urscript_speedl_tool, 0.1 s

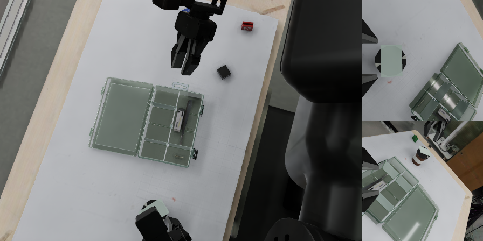R 3 943 353, -30 59 -75, -60 50 63, 31. L -46 978 -22, -25 87 42, 86 -1 52, 45. Camera 1103, 0 97 23, 100 0 0

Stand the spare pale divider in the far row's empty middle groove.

speedl(in_tool([0.011, -0.021, 0.019, 0.01, 0.12, 0.29]), a=5) # right
rq_move(184) # right
speedl(in_tool([0.000, 0.000, 0.000, 0.00, 0.00, 0.00]), a=5) # left
rq_move(145) # left
